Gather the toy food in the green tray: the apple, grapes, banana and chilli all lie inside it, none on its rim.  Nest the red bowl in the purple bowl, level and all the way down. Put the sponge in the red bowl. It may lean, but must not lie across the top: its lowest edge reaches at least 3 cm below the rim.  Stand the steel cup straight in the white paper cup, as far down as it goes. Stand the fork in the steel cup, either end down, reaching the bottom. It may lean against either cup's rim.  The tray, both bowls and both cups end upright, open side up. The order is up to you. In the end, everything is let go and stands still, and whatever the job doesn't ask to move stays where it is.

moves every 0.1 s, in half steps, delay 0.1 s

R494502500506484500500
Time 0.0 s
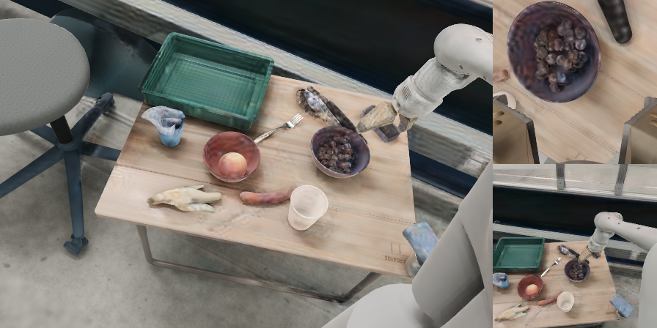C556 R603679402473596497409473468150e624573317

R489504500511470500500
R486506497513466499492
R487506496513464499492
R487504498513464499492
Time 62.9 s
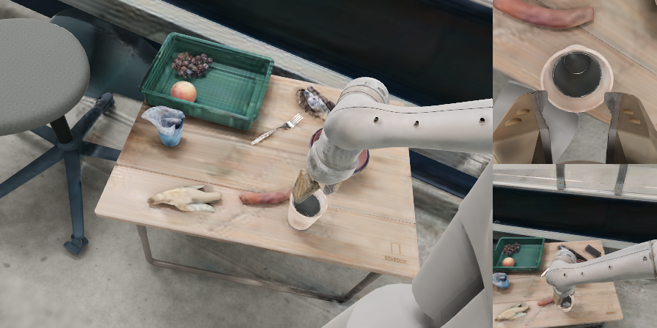C556 R558682356500600499407499463076e613557302

R500488503
hold
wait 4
R486504508500484500500
R472508517500468500500
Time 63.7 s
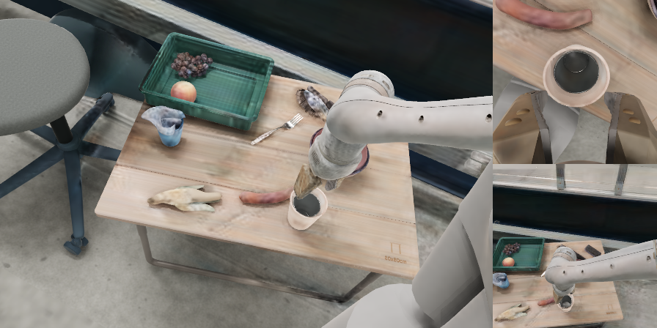C556 R558680357500600499408500462076e613555301

R463510519500460500500
R467510518500460500500
R469510517499460501496
R470510515499460501500
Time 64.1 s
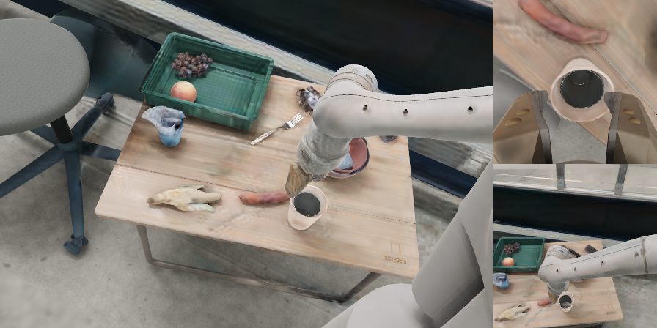C556 R553681360500600499422500438076e612558307

R472510514500462500495
R473512515500462500500
R473514515500460500500
R474514514499462499500
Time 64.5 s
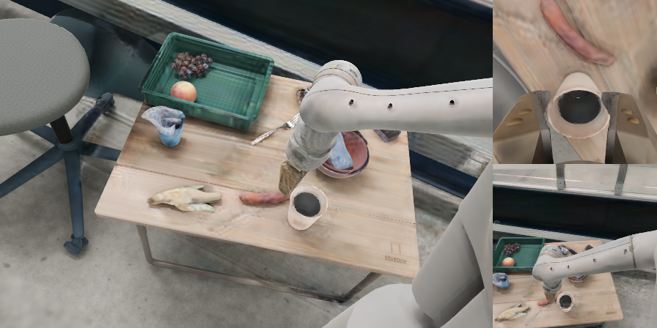C556 R547682364500600500443500418071e610561313

R477518511499462499500
R477520511500462500500
R482524510500462500495
R484526510499460501500
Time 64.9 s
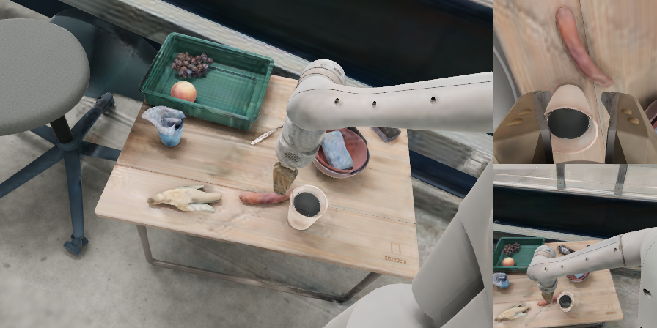C556 R543685366501600500468500405070e608564320

R486530508497460500500
R487532507499464499500
R489536506500462500500
R491534503500466500500
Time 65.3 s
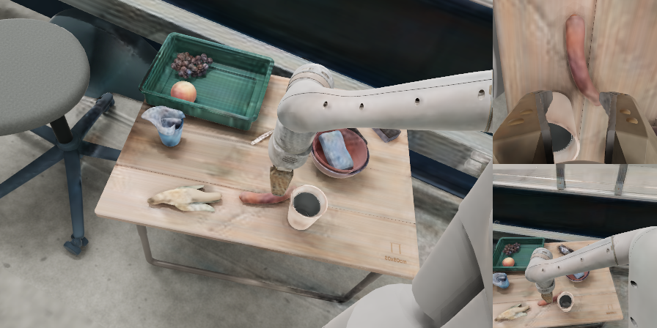C556 R540691368501600500497500400066e607568325

R496526501500478500500
R497522500500486500500
R500522500499492499500
R499520499499494499500
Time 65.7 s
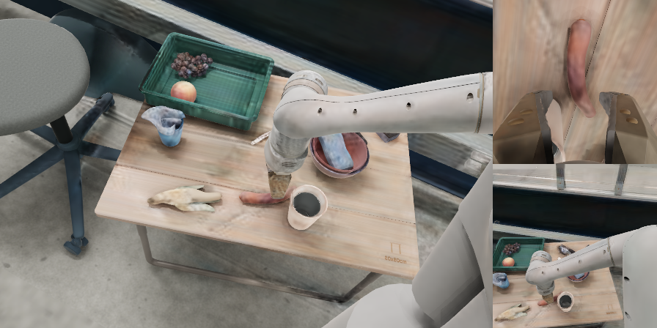C556 R540695369501600500512500401066e606571329

R499516499500494500500
R500516500500494500500
R501516499500494500500
R500516497500494500500
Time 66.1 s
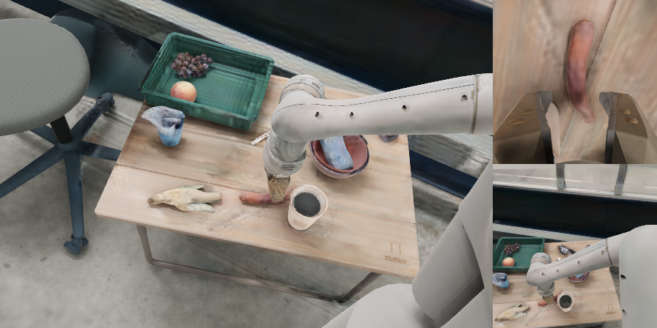C556 R539698369501600500516500401066e606572331

R500514497499494499500
R500510500
R500504500
hold
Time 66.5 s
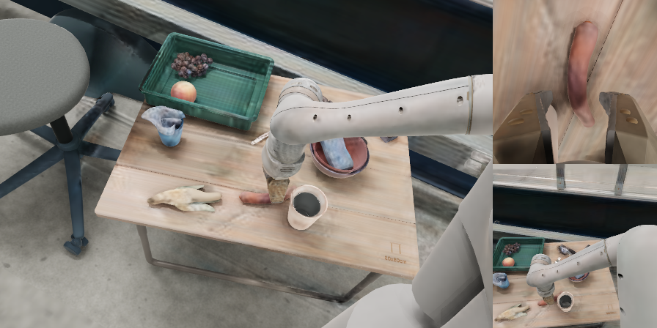C556 R539699369501600500519500402066e605574332

hold
R500526500
R503548500
R501560496
R501558496
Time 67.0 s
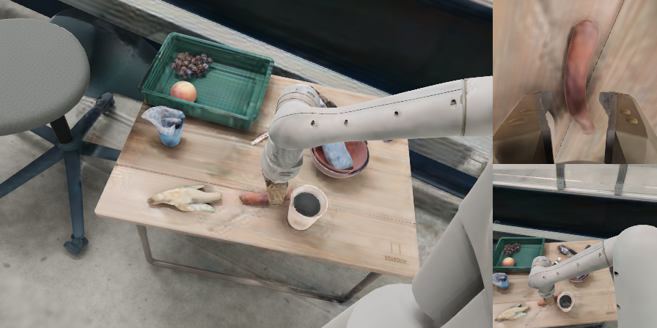C556 R540705369501600500519500402066e605576335

R499540496
R499524496
R499510499
R501506499
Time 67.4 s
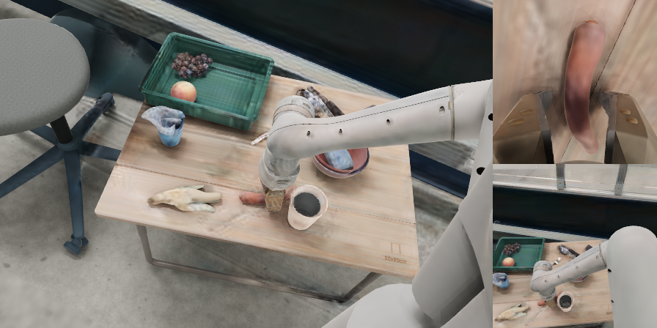C556 R539712369501600500519500402066e604580338

R500502500501502501460
R500502500501502501460
R501502499500500500460
R499500499499500501466
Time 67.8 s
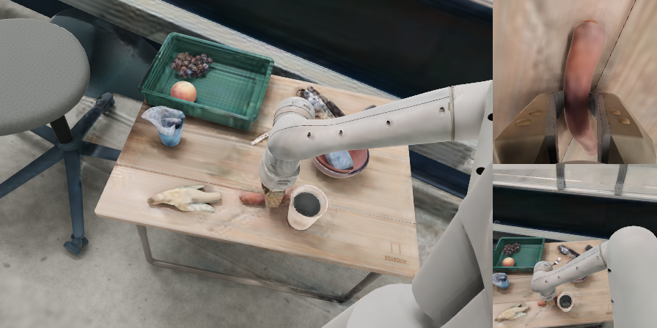C556 R540712369501600500518500402031e604580338

R499500499499500501474
R500500500500500500474
R500500500500500500474
R500480500
R500458500
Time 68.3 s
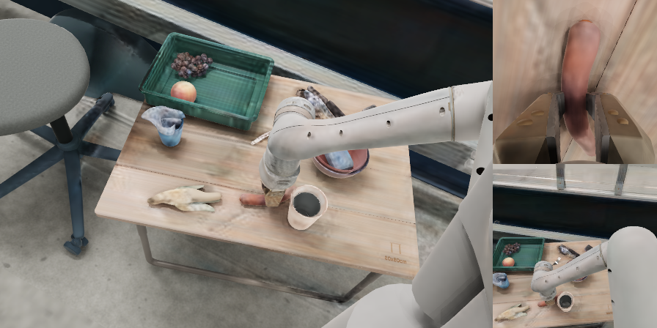C556 R540712368501600499519499402027e604580338

R500442503
R500436506
R500460506
R501484504
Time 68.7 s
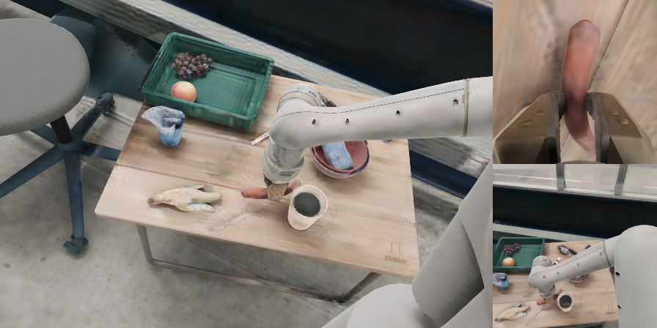C556 R539702368501600499519499402027e605575333

hold
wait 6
R496476510
R490454521500498500490
R481450544
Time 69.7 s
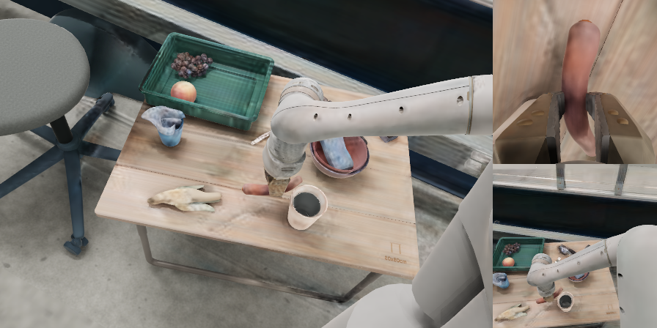C556 R540698369501600499519499402027e605573332

R477460556501496501490
R474472565
R472480566500496500490
R471486565
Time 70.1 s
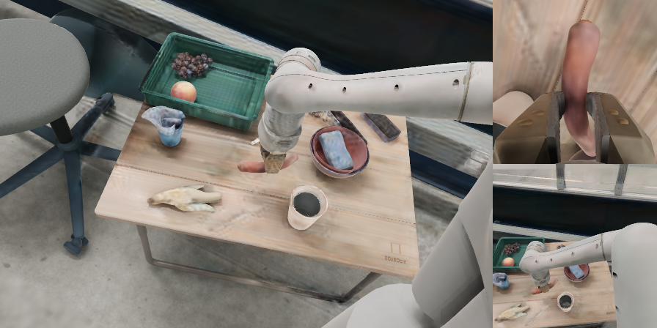C556 R535690381501600500522500402027e602573334

R471490565500496500490
R471494565500494500490
R470496566
R471496568500496500490
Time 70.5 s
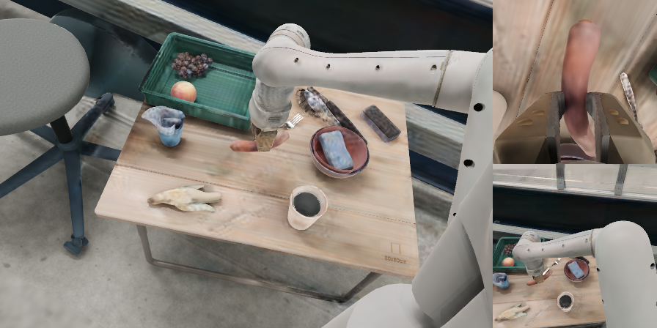C556 R530687394501600500525500403027e596576341

R471496568500494500490
R470496566
R470498566500496500490
R470498566500494500490
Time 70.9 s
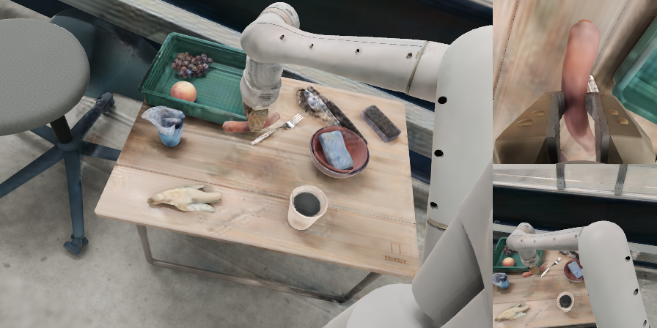C556 R525686408501600500528500404027e589580348

R470498566
R470500566499496499490
R470502566499494499490
R470510566
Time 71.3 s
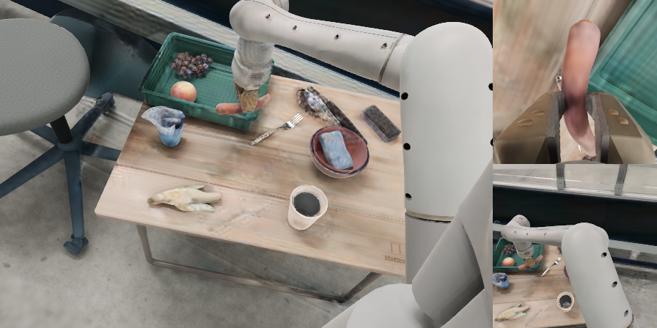C556 R520684421501600500532500405027e580586355

R470516566500496500490
R471528562e437532533
R471536559500496500490e435534533
R477550551
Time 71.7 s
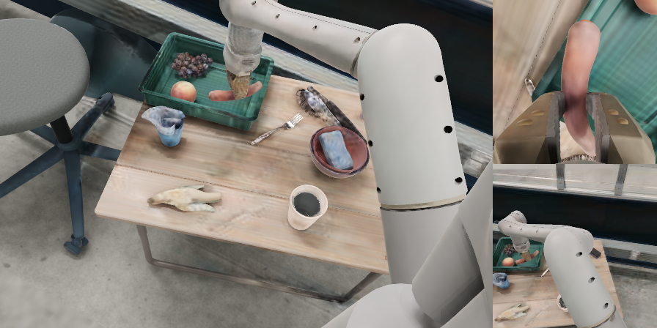C556 R515687434500600500534500406027e570593362

R480562542501496499490
R488572525
R493576515499498499490
R499572507
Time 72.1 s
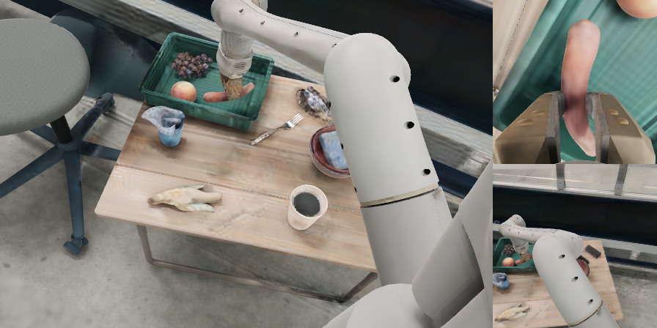C556 R512698441501600501537500407027e562601367

R497568503
R499540501
R500522500
R500512503
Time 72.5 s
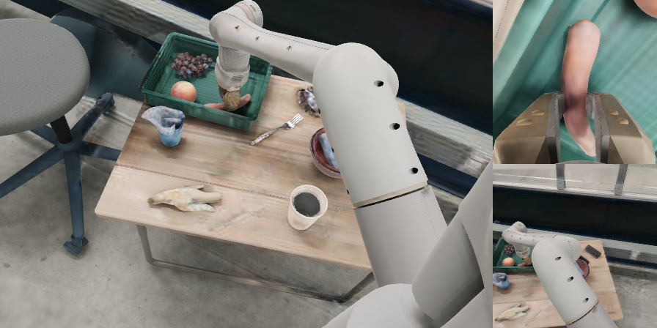C556 R511708442501600500537499407027e560607369

R501510501501500499522
R501506501501500499522
R501502501500500500519
R500502503
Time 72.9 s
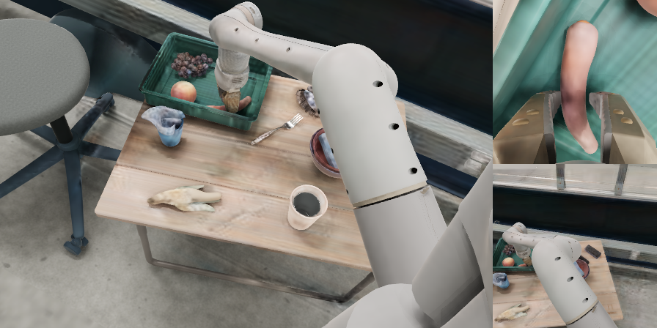C556 R511710442501600500537500407046e560608369

hold
Re494494500
Re494492500
R499480501
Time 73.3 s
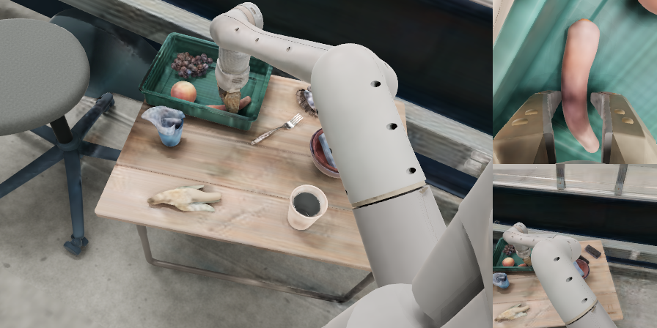C556 R512710442501600500537500407048e560607369

R497462500
R497448500
R497444500
R497464500
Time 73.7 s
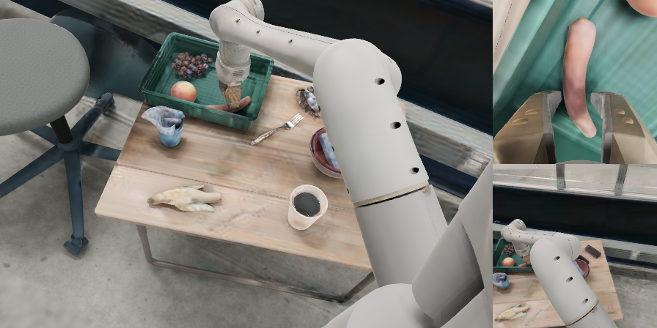C556 R512703442502600500537499407048e560604368

R497486500
hold
hold
hold
hold
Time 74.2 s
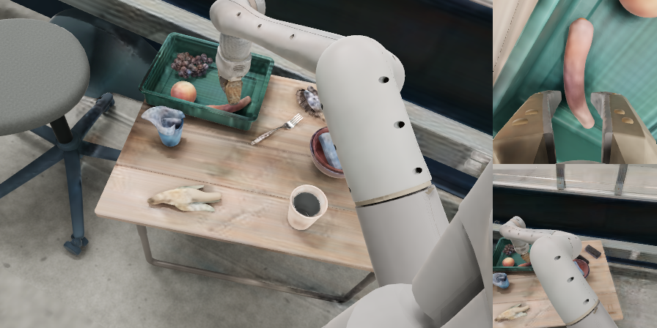C556 R512700442501600500537500407048e560602367

hold
hold
hold
R499476496
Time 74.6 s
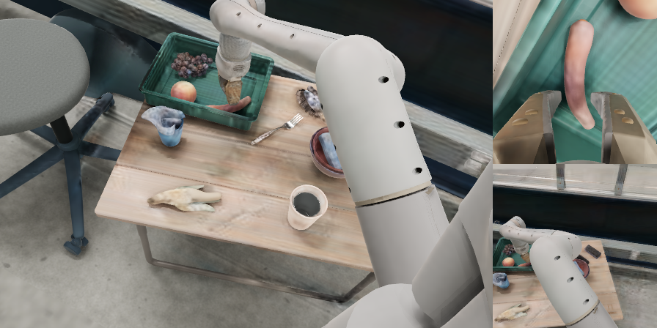C556 R511700442501600500537500407048e560601367

R497452489500504500500
R490442473501506501507
R486450457501506501507
R485462448500506500509
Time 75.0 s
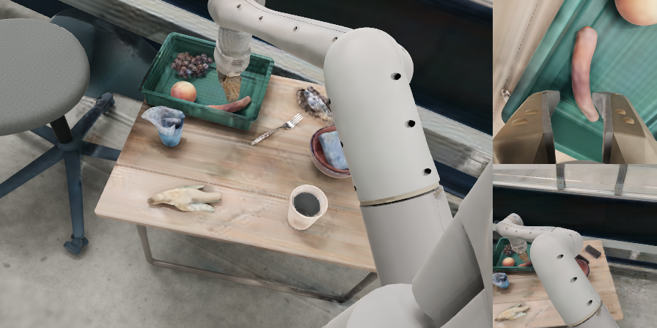C556 R510692438501600500535500406053e562596365

R484472443500506500505
R482484439500506500508
R484490438501506501506e514454475
R484496435501506501508e513458476
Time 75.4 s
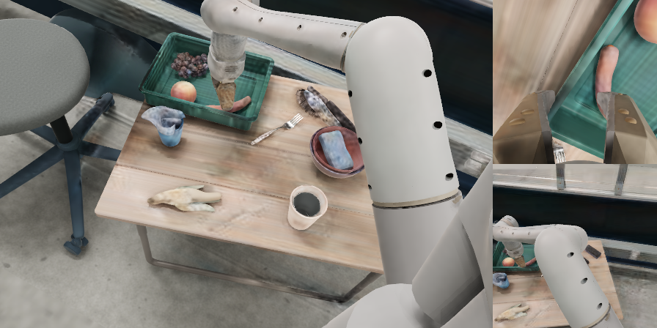C556 R506688426501600500530500405063e565587361

R485496436501506499506
R481500435500506500508
R482502436500506500506
R484504438500506500509
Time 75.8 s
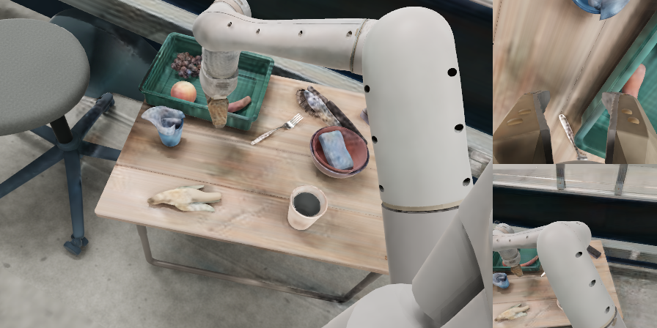C556 R502688412501600500525500403073e567581357

R482504436500506500506
R482504436500506500508
R482504436500506500506
R479504436500506500509
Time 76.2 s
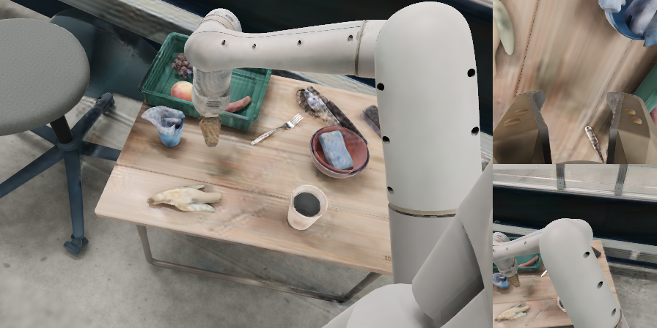C556 R498690399501600500521500402083e568577354

R479504436500506500506
R479504436501506501507
R478506435501506501505
R479508433500504500507
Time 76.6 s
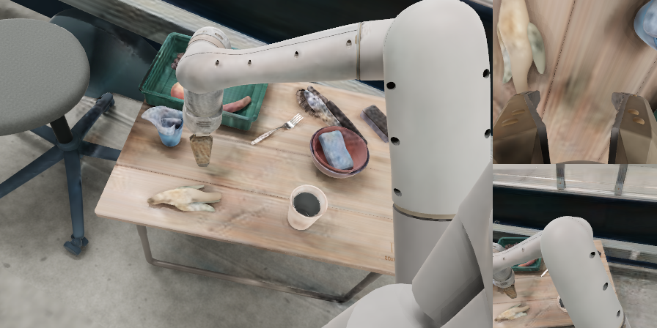C556 R495691386501600500515500401093e568574351

R479508436500504500505
R485504462
R488506467500502500505
R486508463500502500505
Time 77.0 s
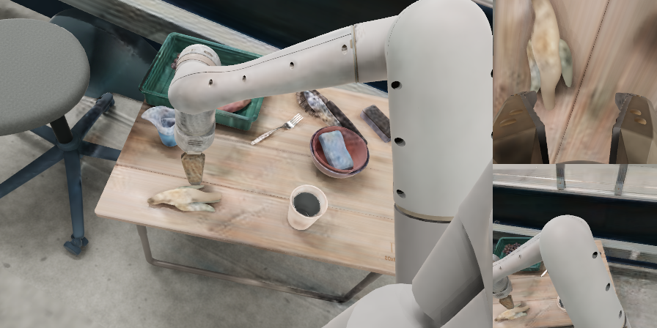C556 R492693376501600500512500401099e567572350

R486508460499500501500
R490504476
R495508483
R493512484500502500500
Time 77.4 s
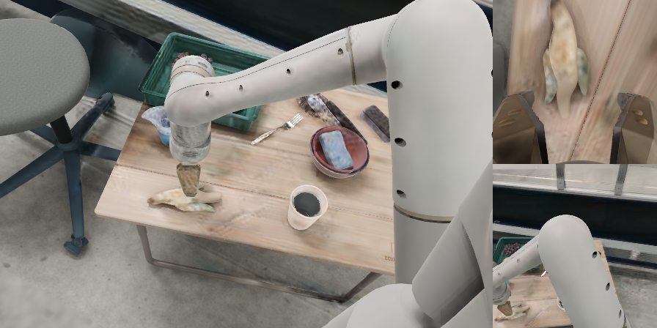C556 R490694370501600500511500401103e566572350

R493512482
R493512484
R494510489
R496508490
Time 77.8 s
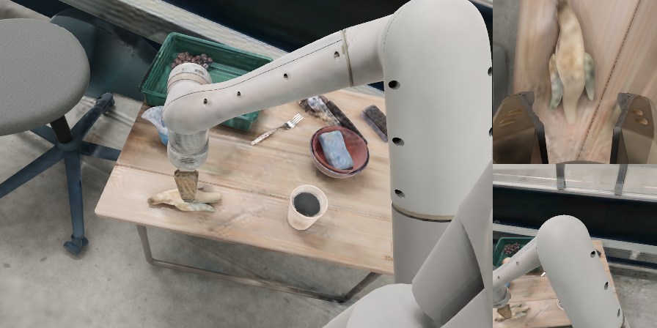C556 R489696368501600500510500401103e565572350

R497508489
R496508487
R496508490
R496504493
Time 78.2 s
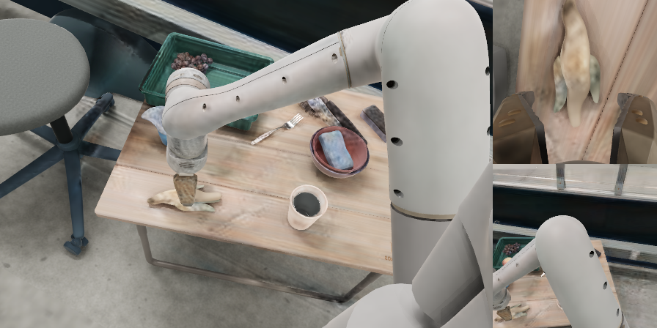C556 R488698366501600500510500401103e564572351

R497502497
hold
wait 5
R500518500500502500500
R500534500
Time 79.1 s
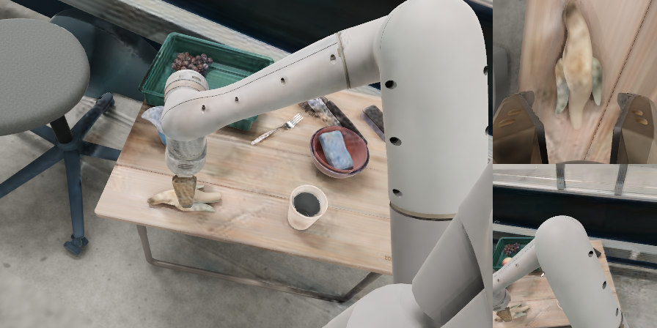C556 R488698365500600500510500401103e564573351

R503546497501502499500
R504548499
R503546497
R504544499
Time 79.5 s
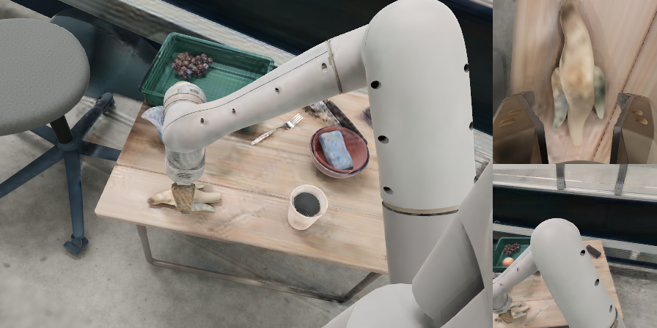C556 R487706365500600501509501400103e561577354

R504532499
R504520499
R503510500499500499460
R503504500499500499460
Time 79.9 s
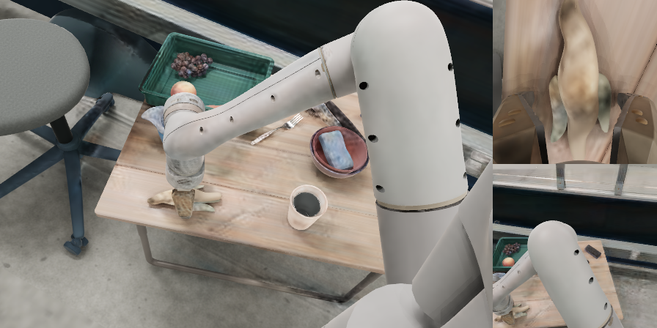C556 R487712365501600500509500400096e559580356

R504502501500500500460
R504500501500500500460
R504500501500500500460
R504500501500500500460
